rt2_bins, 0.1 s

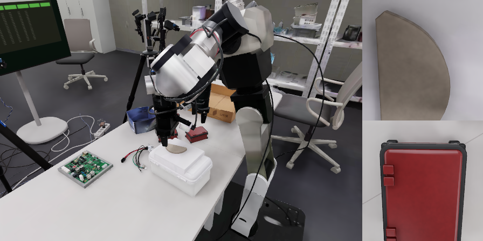R 141 21 136, 4 6 -100, 86 -52 0, 87. L 116 334 198, -6 -1 -100, -24 97 0, 66. Camera -332 924 745, 46 -71 -53, -84 -54 0

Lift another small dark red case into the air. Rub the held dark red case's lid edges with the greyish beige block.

0 127 126 114 140 122 128 1 123 127 122 130 125 126 62
